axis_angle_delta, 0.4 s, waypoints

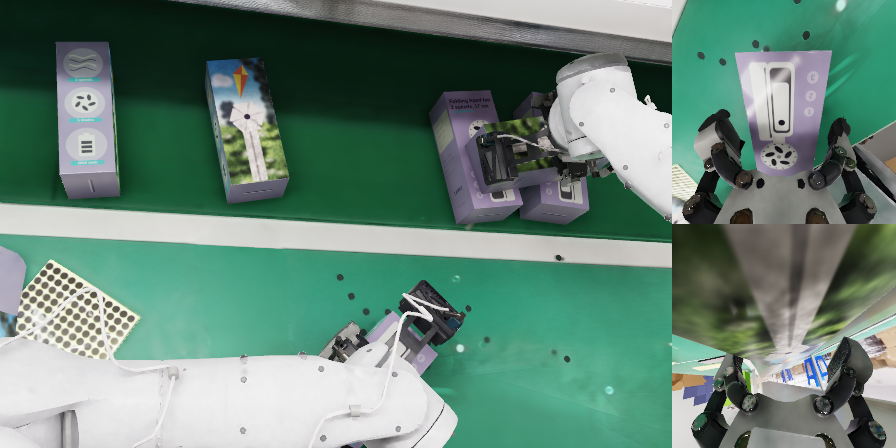R 569 -300 108, 31 -36 -88, 94 25 23, 119. L 242 -30 49, 24 -24 -94, -69 -72 0, 120. Camera 135 211 849, 35 -22 -91, -1 -97 23

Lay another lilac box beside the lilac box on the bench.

right position: -0.1 0.0 -0.5; rotation: -0.70 0.71 0.09 0.4; gripper: 12.0
left position: 0.0 0.0 0.0; rotation: 0.80 0.07 0.60 0.1; gripper: 12.0
